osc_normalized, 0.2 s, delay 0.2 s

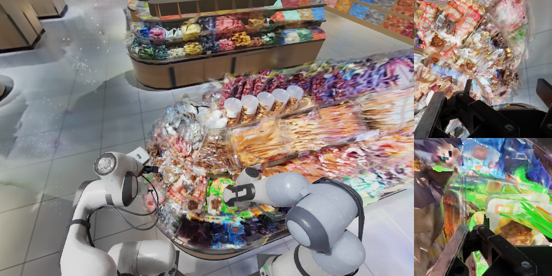R 334 -84 111, -6 18 -98, -41 89 19, 68. L 344 367 443, 45 -1 -89, -3 100 -3, 88. Camera -94 57 1214, 65 2 -76, 4 -100 0

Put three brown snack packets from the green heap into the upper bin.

[-0.032, 0.006, 0.130, -0.001, 0.003, 0.002, -0.55, 0.000, 0.000, 0.000, 0.000, 0.000, 0.000, -1.00]
